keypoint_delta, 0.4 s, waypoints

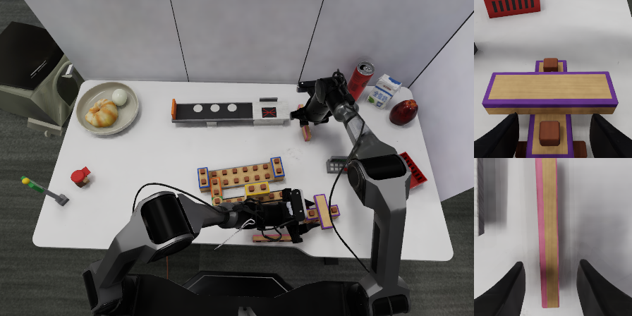R 220 802 494, -2 99 17, 99 0 12, 36. L 200 808 197, 86 49 12, 14 1 -99, 52. Camera 859, -1 91 42, 100 1 0

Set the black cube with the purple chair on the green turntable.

R500500500504500501495500499 L497506502501501499497502507
